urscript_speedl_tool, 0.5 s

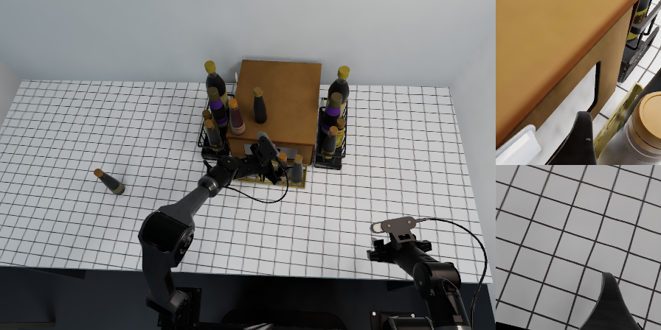R 274 851 182, -9 85 51, 99 1 16, 50. L 21 891 444, 71 58 40, 48 0 -88, 64. Camera 1029, -9 90 43, 100 10 0

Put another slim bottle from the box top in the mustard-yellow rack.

speedl(in_tool([0.000, 0.000, 0.000, 0.00, 0.00, 0.00]), a=5) # right
rq_move(127) # right
speedl(in_tool([0.005, -0.008, -0.106, 0.05, 0.00, -0.05]), a=5) # left
rq_move(89) # left
